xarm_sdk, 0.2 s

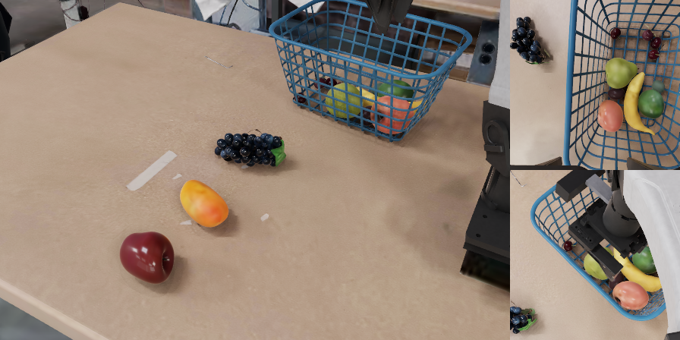R 253 -214 237, 17 12 -98, -6 -99 -13, 74. Camera 20 642 605, 40 -67 -63, -86 -50 -1
arm.set_servo_cartesian([253.1, -213.8, 236.8, -172.6, -9.3, -4.5])
arm.set_gripper_position(850)

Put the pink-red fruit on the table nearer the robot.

arm.set_servo_cartesian([236.0, -235.3, 215.1, -170.2, -8.1, -2.8])
arm.set_gripper_position(848)
